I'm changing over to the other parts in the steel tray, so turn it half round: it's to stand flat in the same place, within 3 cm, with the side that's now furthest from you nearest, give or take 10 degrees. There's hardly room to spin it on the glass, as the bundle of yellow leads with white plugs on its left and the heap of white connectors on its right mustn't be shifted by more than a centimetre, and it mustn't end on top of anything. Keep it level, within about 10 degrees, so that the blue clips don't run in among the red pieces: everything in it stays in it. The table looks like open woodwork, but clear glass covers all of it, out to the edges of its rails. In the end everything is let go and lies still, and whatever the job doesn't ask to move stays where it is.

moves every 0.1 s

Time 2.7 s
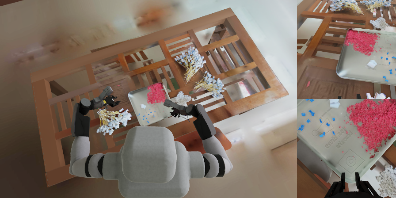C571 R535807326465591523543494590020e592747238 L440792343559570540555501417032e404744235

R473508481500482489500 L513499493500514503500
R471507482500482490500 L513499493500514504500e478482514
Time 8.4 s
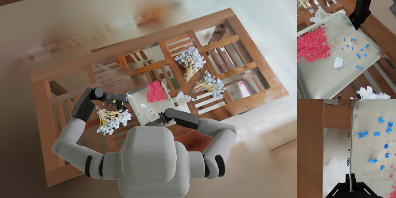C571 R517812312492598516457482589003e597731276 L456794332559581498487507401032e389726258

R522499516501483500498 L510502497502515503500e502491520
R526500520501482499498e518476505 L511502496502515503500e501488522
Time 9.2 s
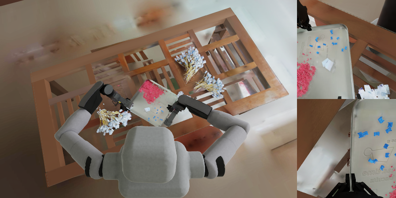C571 R535812328484598509415482550003e605717279 L462796328547586479443511419032e393721273

R516500527501481499498 L509504497503516502500
R513499527500481499498 L511504496503516501500
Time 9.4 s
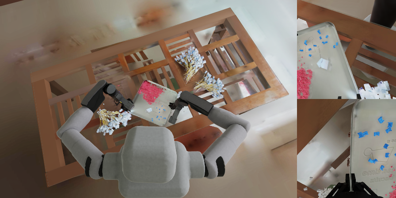C571 R538812333484598507409482537003e604715282 L464797327543587476434512426032e395721276

R509499527500482500498 L509505497503515501500e507490517
R506499528500482500498 L509506497504515501500e506487519
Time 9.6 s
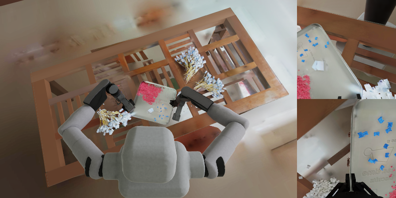C571 R540812338483598505404482524003e602714285 L465798326540588473426513434032e397720279

R504500527500481500498 L506507498504516501500
R498499526500481501498 L507508498504516501500
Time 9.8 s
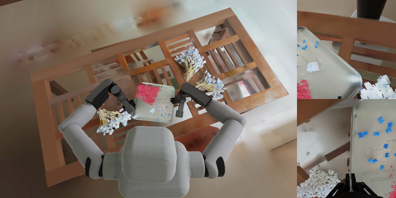C571 R540812344482598502402482510003e599714288 L466800326536589472419515443032e398719281

R495500525500482500498 L507508498504515501500
R490500523500481500498 L506509498503516500500e509491516
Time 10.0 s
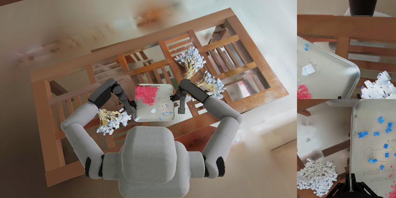C571 R540812347482598501402482500003e595714291 L467801326533590471415515450032e400719283

R486499522500481501498 L505509499503516499500e510488518
R485499520500483501498 L501509501503513500500
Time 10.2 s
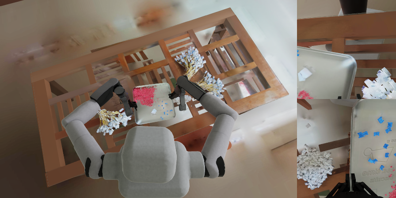C571 R537812353482598498403482482003e588714296 L467804325529590469409517463032e402716287

R488499517500486500498 L502508500502509500500
R491500511499491500498 L503506499501505500500
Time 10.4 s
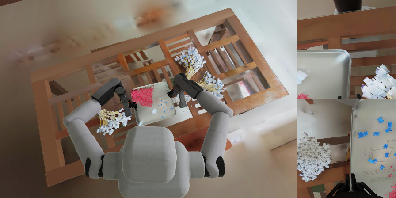C571 R535812356483598496405482473003e583713299 L467805325527591469407517468032e403716288

R493500508499494500498e482487513 L504507500e504490509
R495500506499494500498e485484513 L503509500e504489510
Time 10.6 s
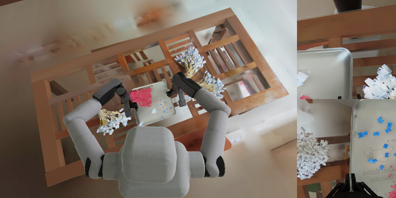C571 R533812357482598495407481469003e580711301 L468807325528591469407518469032e404715289

R499498508501494499498 L500508500
R500498507501496499498 L501506500
